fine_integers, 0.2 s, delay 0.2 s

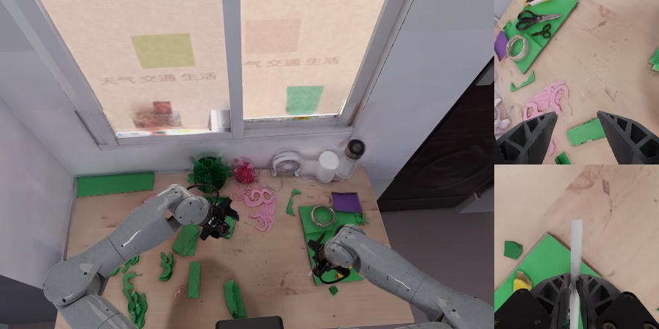R 291 -255 80, 5 12 -99, 72 68 12, 9. L 406 33 171, 2 -50 -86, -68 62 -38, 44. Camera 20 5 1246, 50 -3 -87, -6 -100 0
29056,-25511,7954,12294,28797,2068,891,40569,3327,17087,10649,-26719,7337,4368

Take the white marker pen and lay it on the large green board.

27726,-29325,5590,13933,28167,114,0,41053,3435,17790,12435,-25085,6837,4430
